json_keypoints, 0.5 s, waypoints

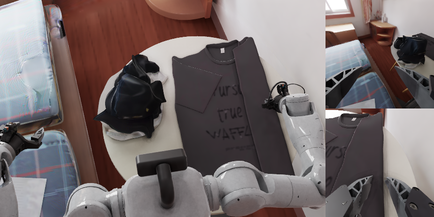R 435 -521 32, 57 0 -82, -1 -100 0, 36. L 358 409 253, 75 -31 -58, -38 -92 -1, 79. Camera -282 49 1500, 46 -7 -89, -15 -99 0
{"right": {"points": [366.5, -520.3, 130.0, 435.6, -492.6, 31.8, 435.2, -549.0, 31.7]}, "left": {"points": [267.3, 445.6, 323.2, 338.8, 363.0, 253.2, 376.5, 454.3, 253.7]}}

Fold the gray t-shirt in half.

{"right": {"points": [366.5, -521.1, 115.2, 435.8, -494.1, 17.1, 435.4, -549.2, 17.1]}}
